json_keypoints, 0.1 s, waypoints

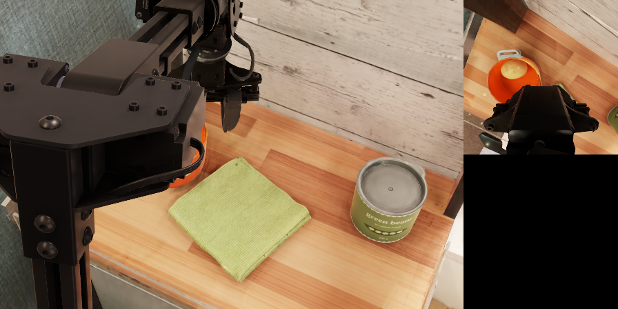R 341 106 73, -2 4 -100, 53 -85 -4, 29. Camera -21 -115 595, 52 28 -81, 47 -88 0
{"arm": {"points": [342.4, 101.2, 192.6, 327.7, 126.6, 73.8, 353.5, 85.5, 71.7]}}

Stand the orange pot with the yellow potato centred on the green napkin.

{"arm": {"points": [343.4, 103.9, 186.5, 329.1, 130.7, 67.8, 355.5, 88.3, 65.5]}}
